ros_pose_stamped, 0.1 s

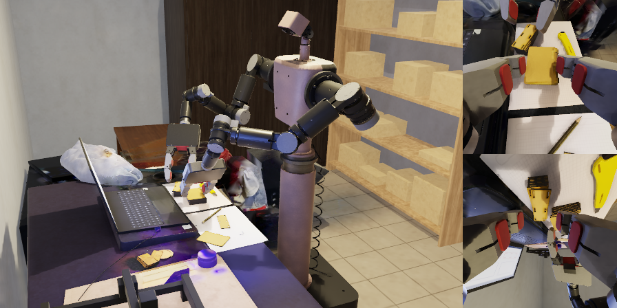R 525 -95 61, 29 64 -71, -90 43 2, 76. L 486 16 45, 0 -71 -70, -100 2 -3, 67. Camera 956 1736 859, -32 -88 -34, -94 34 0
right_pose: {position: {x: 0.5251, y: -0.0947, z: 0.0610}, orientation: {x: -0.490, y: 0.783, z: 0.210, w: 0.320}}
right_gripper: {position: 0.0755}
left_pose: {position: {x: 0.4861, y: 0.0157, z: 0.0453}, orientation: {x: 0.641, y: -0.665, z: 0.278, w: 0.265}}
left_gripper: {position: 0.0665}

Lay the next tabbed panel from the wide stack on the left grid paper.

right_pose: {position: {x: 0.5252, y: -0.0947, z: 0.0610}, orientation: {x: -0.489, y: 0.784, z: 0.210, w: 0.320}}
right_gripper: {position: 0.0753}
left_pose: {position: {x: 0.4862, y: 0.0157, z: 0.0450}, orientation: {x: 0.641, y: -0.664, z: 0.278, w: 0.266}}
left_gripper: {position: 0.0660}
